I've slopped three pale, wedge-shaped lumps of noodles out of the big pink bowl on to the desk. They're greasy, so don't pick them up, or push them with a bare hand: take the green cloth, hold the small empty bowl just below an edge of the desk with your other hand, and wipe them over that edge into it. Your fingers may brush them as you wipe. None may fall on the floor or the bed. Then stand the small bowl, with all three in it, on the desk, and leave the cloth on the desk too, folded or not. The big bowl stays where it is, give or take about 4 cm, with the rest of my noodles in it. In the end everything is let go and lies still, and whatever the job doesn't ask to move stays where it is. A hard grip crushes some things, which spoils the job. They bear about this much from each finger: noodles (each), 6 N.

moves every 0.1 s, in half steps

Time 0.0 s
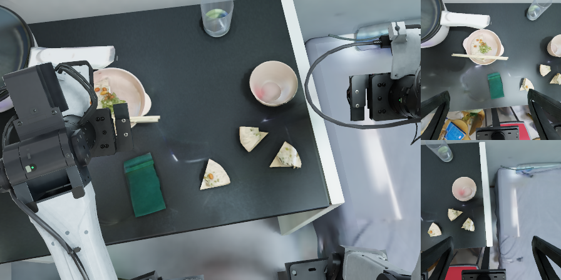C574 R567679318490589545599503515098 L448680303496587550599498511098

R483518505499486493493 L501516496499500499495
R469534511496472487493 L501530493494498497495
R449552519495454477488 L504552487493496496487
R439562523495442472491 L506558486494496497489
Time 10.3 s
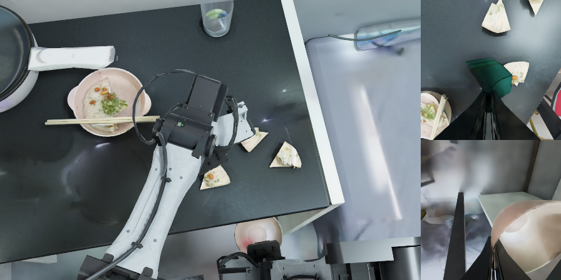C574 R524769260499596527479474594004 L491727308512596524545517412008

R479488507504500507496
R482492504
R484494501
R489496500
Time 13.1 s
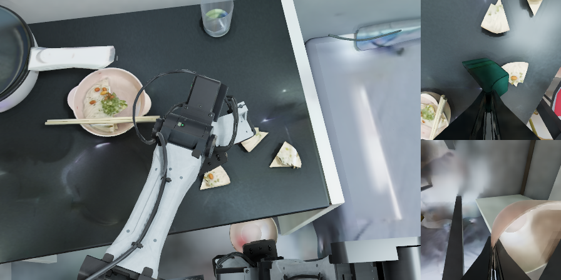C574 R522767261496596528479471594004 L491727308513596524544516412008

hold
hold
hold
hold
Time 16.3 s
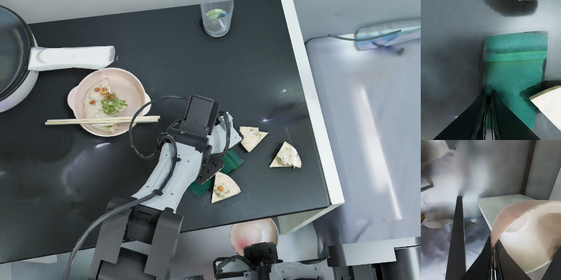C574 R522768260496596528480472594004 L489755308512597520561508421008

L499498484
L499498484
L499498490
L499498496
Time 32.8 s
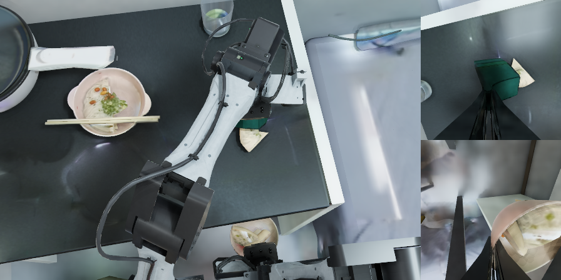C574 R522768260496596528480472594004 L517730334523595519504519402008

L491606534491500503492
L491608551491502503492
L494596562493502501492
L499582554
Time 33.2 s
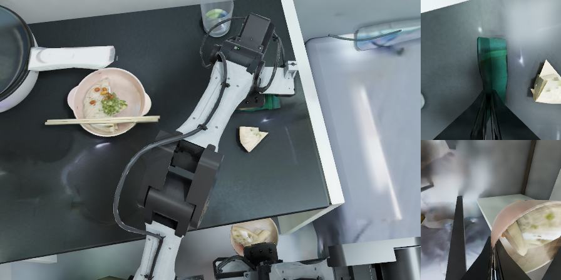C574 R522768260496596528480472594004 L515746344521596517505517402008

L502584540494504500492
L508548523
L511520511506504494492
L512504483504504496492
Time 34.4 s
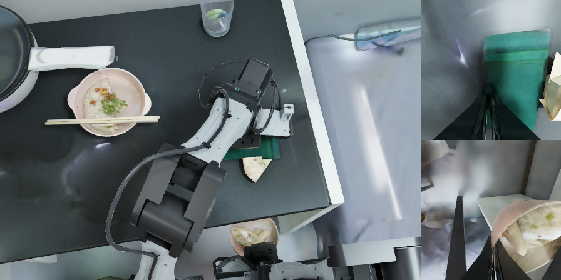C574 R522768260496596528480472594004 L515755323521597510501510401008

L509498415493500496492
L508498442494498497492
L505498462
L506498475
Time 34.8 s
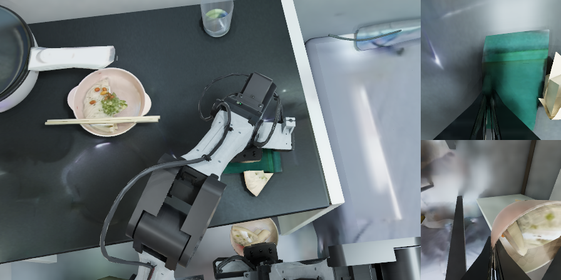C574 R522768260496596528480472594004 L515755317521597508502508400008

L505498476
L505498476
L505498476
L504498482
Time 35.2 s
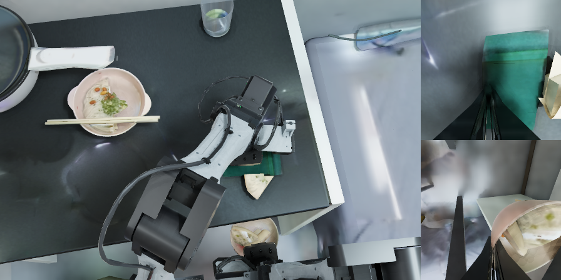C574 R522768260496596528480472594004 L515755315521598508502507400008

L504498490
L503498494
hold
hold
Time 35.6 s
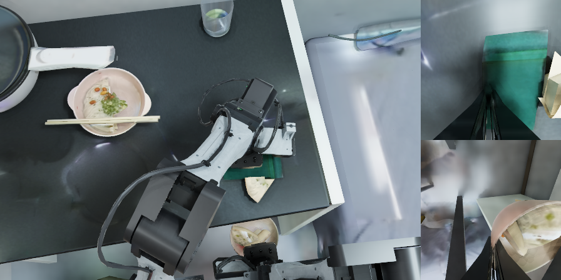C574 R522768260496596528480472594004 L516755313521597507502507400008

hold
L500498503
L500498503
L500498503
L500498503
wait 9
L502498479501504499492
L503498455
L499500434500500500492
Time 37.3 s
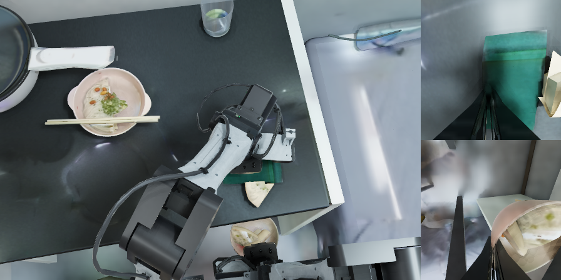C574 R522768260496596528480472594004 L516755309523597508500508400008

L497500425499494501492
L490502424497482503492
L484504426497472503492
L485504439500470503492
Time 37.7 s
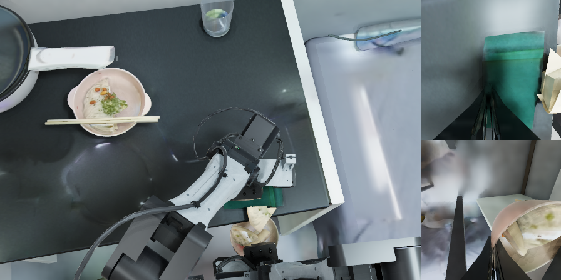C574 R522768260496596528480472594004 L515754296523597509505508400008

L485504450499470504492
L480504497500476506492
L474506536501482504492
L464506583503490506492
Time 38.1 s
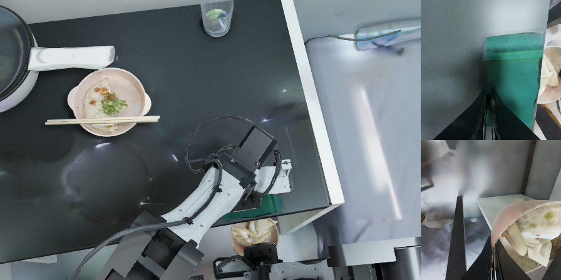C574 R522768260496596528480472594004 L513754294523597511515508401008

L458506617506494506492
L457506634506500506492
L456508630503504506492
L458508623500506506492
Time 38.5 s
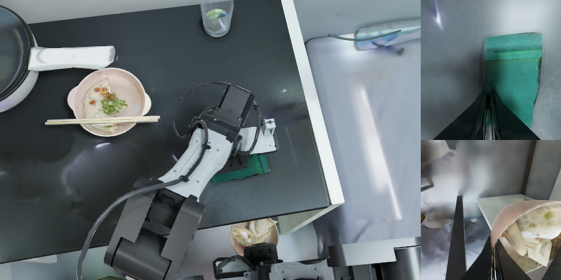C574 R522768260496596528480472594004 L506753315521596516520512403008

L460510617501506504492
L471512590500506503492
L479514565499506501492
L488516534496506501492
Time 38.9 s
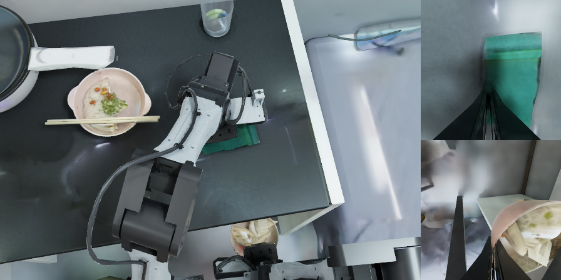C574 R522768260496596528480472594004 L501753330521596518519515403008

L494516517496504501492
L496516507494502503492
L497516506494502503492
L497516506494502503492
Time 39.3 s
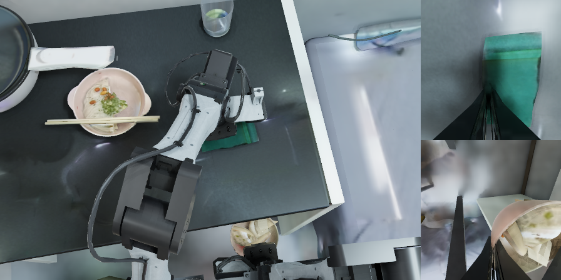C574 R522768260496596528480472594004 L501753331521596518518515403008

L497516506494500503492
L496514504
L496510501
L497504503
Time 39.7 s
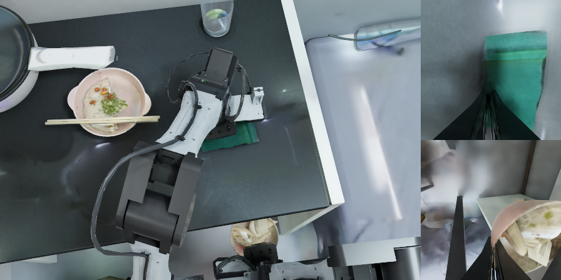C574 R522768260496596528480472594004 L501755331520597516517513402008

hold
hold
hold
hold
R503504486503500500496 L497500500500500500519
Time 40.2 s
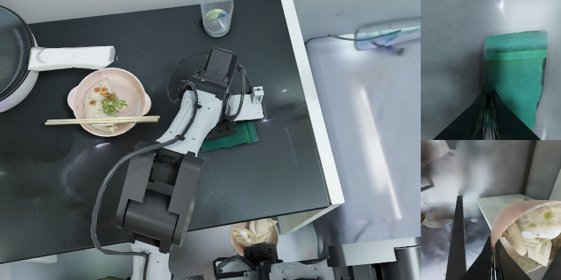C574 R522768259496596528479472594004 L501755331520597516517513402010

R506508472 L497500500500500500519
R510510465504502501496 L500500500500500500514
R510510468507506501496
R507496479506510503496 L501474499
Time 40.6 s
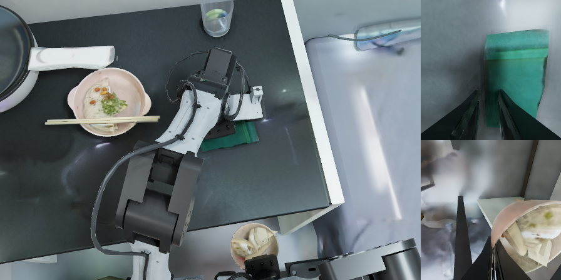C574 R523769253495595530475470592004 L500755331520597515518512402026

R504482490504510501496 L500448500
R493450496503510506496 L483408503504500499512
R483424494501506510496 L465372507509500497512
R473404493498504513496 L442356509513502496521
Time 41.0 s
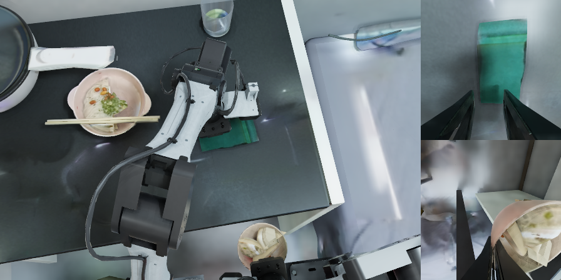C574 R526760253500595532477468592004 L495745328517598508519505402042

R475400494498504513496 L432354513518502493516
R476400495498502513496 L446386508517504495514
R476402495498502513496 L463418502513506496507
R476418510497502511496 L489448500510508496500
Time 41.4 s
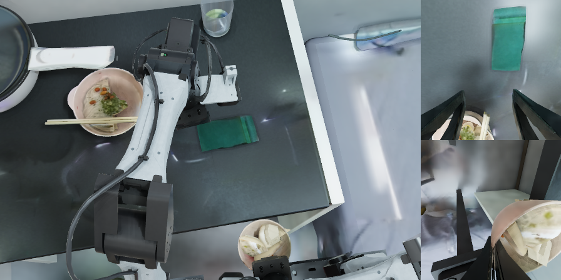C574 R525744253498595532478468592004 L485730329518598512519508402060

R474434525496502510496 L500464500510506496500
R475458555494500506496 L506468500510504496500
R477476573494496503496 L506468500510502496500
R475488589494490500496 L506468500510502496500
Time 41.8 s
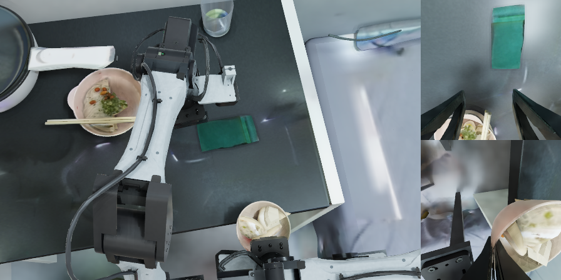C574 R523739263498595531486470594004 L485730329518598512518509402060

R471492593492486500496 L506468500510502496500
R471494596490482498496 L506474500507502496500
R468496596489480497496 L503486500
R469498583487478498496
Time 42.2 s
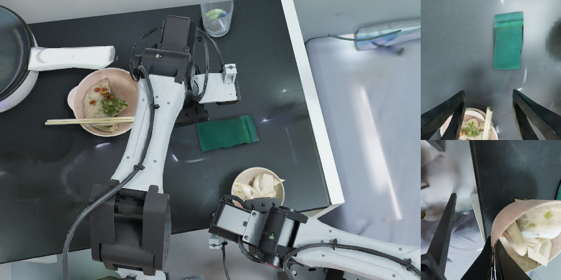C574 R521739280500596527487473595004 L486726329520597515517512402060

R471500570489478500496
R473508546491480503496
R473516529493484504496
R477522514494488506496
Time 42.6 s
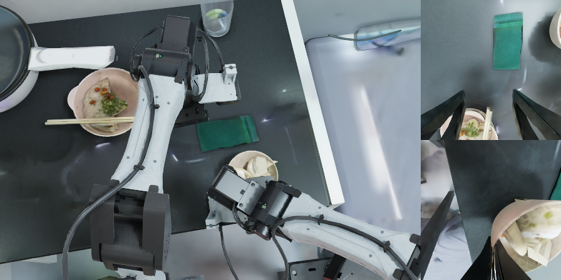C574 R518741288500597525481476595004 L486726329520597515517512402060

R482526507494492506496
R487520501494496506496
R497518494491498503496
R501514493493498501496
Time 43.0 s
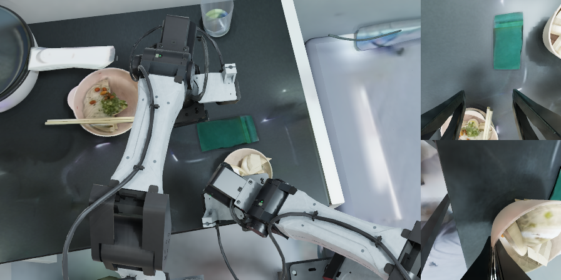C574 R516743289498597525479475595004 L486726329520597515517512402060

R500512494493498501496
R500512494493498501496
R500512494493500501496
R500510494494500503496
R500506494
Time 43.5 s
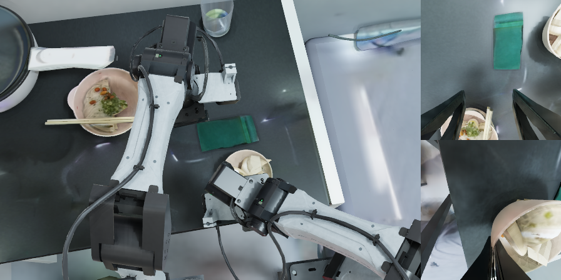C574 R517744289497597523479477595004 L486726329520597515517512402060

R500502497
hold
R499500499499500501523
R499500499499500501523
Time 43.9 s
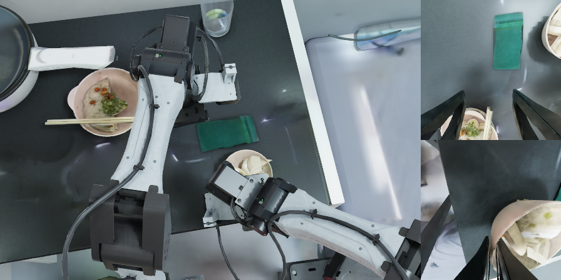C574 R516744289497597523480477595018 L486726329520597515517512402060

R500500497499500499515
hold
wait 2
R501480496
R501460493
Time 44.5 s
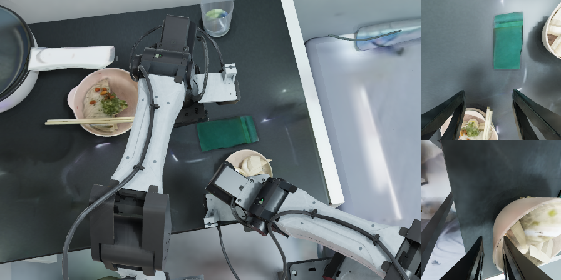C574 R518744288500598521479480596025 L486726329520597515517512402060

R494422494
R484390501506500511500
R484384501508500514517
R487392498507500513517
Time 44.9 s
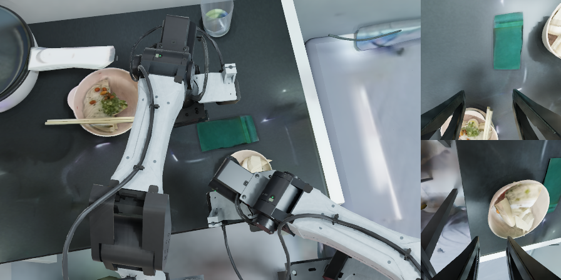C574 R520730287501598521479480596038 L486726329520597515517512402060

R490416496506500509514
R490434498506500509507
R489458500506502509500
R489472503506502509500
